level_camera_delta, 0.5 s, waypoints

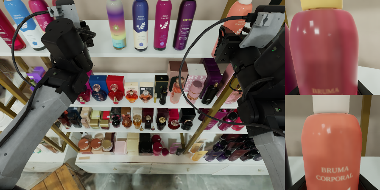R 236 198 376, 0 -14 99, 100 -1 0, 45. L -230 223 463, -40 -13 91, 91 2 40, 44. Camera 616, 0 78 62, 100 0 0

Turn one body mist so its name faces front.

R500500500500500500490 L511492490501554499489
